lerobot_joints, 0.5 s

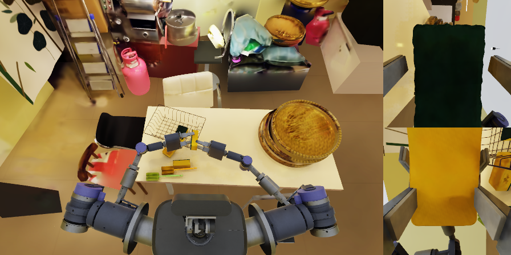R joints 111 -70 -120 -81 120 30 1, 466 0 193, 33 94 0, -3 1 -100, 54. L joints 71 97 -87 -85 -73 55 -20, 510 34 194, 29 -96 -4, 4 -3 100, 90. Camera -126 22 1391, 51 1 -86, 1 -100 0
{"right_j1.pos": 111.4, "right_j2.pos": -70.0, "right_j3.pos": -120.5, "right_j4.pos": -80.9, "right_j5.pos": 119.6, "right_j6.pos": 30.2, "right_j7.pos": 1.0, "right_grip.pos": 60, "left_j1.pos": 71.1, "left_j2.pos": 97.3, "left_j3.pos": -87.0, "left_j4.pos": -85.2, "left_j5.pos": -73.2, "left_j6.pos": 55.3, "left_j7.pos": -20.1, "left_grip.pos": 100}

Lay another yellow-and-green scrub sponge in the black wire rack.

{"right_j1.pos": 111.5, "right_j2.pos": -69.7, "right_j3.pos": -120.5, "right_j4.pos": -81.3, "right_j5.pos": 119.2, "right_j6.pos": 30.1, "right_j7.pos": 1.1, "right_grip.pos": 48, "left_j1.pos": 70.5, "left_j2.pos": 96.8, "left_j3.pos": -85.7, "left_j4.pos": -84.5, "left_j5.pos": -73.4, "left_j6.pos": 54.1, "left_j7.pos": -20.1, "left_grip.pos": 51}
